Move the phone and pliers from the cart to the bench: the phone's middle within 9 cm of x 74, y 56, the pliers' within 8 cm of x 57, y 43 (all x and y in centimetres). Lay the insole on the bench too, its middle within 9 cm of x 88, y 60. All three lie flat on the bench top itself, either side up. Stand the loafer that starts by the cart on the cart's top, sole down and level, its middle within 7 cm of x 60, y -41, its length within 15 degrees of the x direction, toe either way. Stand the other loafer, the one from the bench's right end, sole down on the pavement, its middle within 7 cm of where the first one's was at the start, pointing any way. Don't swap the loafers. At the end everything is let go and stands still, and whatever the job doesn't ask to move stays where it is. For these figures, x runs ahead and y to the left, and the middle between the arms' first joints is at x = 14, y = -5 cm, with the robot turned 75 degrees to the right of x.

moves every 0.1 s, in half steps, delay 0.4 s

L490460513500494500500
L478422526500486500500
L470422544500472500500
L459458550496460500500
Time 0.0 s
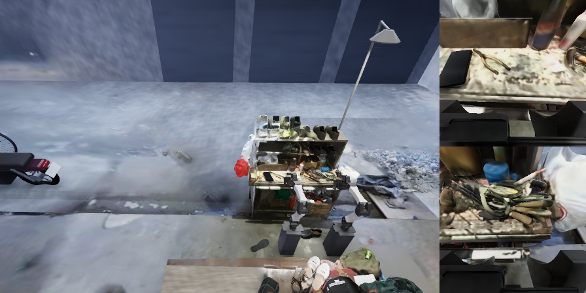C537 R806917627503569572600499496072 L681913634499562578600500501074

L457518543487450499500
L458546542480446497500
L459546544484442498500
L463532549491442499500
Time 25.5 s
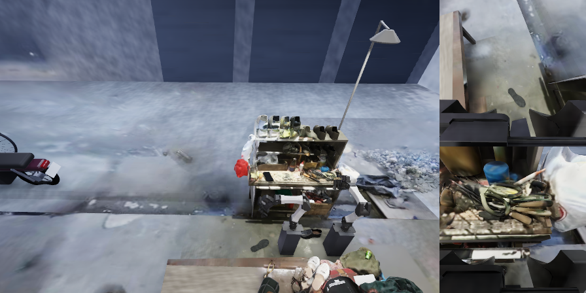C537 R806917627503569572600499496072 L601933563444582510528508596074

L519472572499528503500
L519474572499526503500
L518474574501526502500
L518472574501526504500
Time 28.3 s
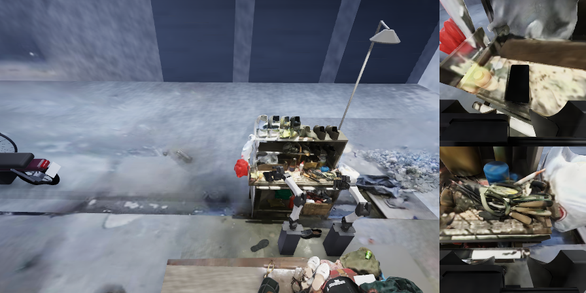C537 R806917627503569572600499496072 L639899645469562572595514529074

L489506556508502503500
L487508554507502502500
L488510552505502502500
L491512549
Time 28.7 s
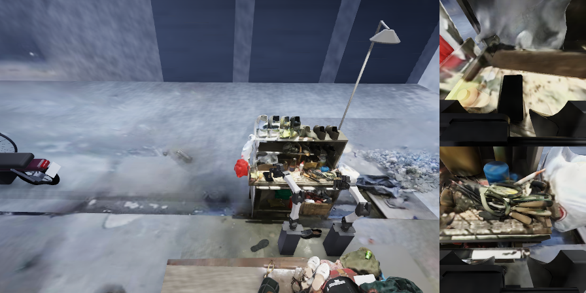C537 R806917627503569572600499496072 L640900655472560575596515524074

L491512544
L491510544505502502500
L493510543507502502500
L493510542507502502500
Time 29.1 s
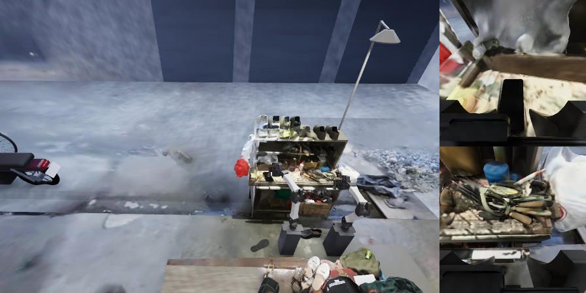C537 R806917627503569572600499496072 L639900660472559576596516523074

L495510536
L496508534
L497506531
L496506529
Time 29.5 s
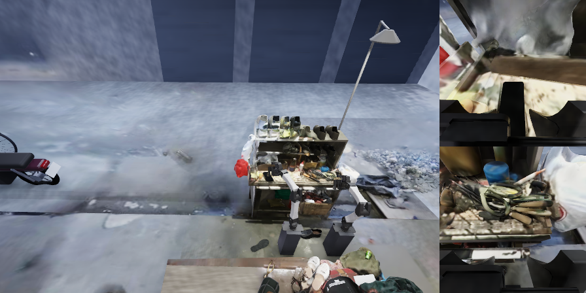C537 R806917627503569572600499496072 L638901662472559576596516523074

L498506529
L498508527
L499508524
L501504514
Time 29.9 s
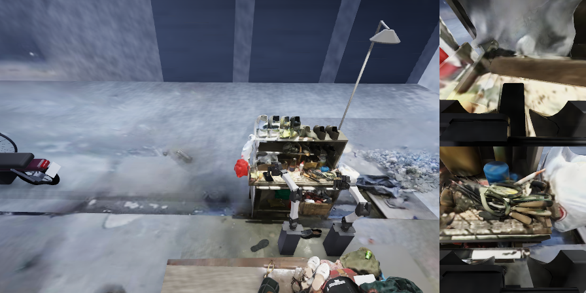C537 R806917627503569572600499496072 L638901663472558576596516523074

L503500507
L503496503
hold
hold
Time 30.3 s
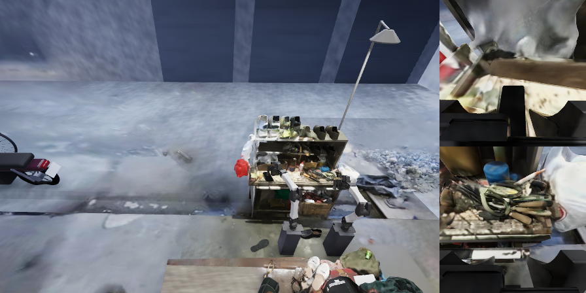C537 R806917627503569572600499496072 L637903666472557577596516523074

hold
hold
hold
hold
